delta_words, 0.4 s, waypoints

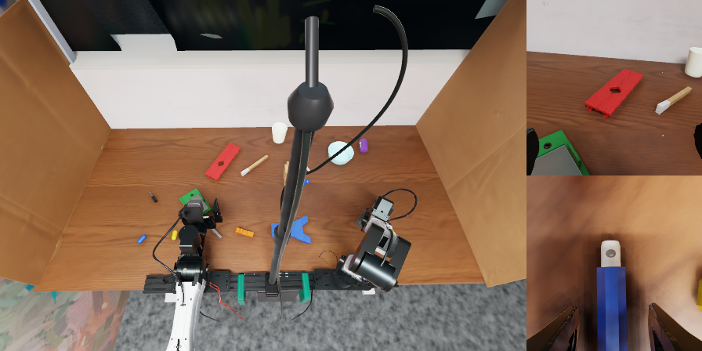R 446 976 400, 36 86 36, 75 -3 -66, 40. L -208 823 421, 2 10 99, 99 -13 -1, 91. Camera 995, 1 84 55, 100 -1 0

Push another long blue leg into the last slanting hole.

R down 6 tipnear 1 close 3 L tipaway 0
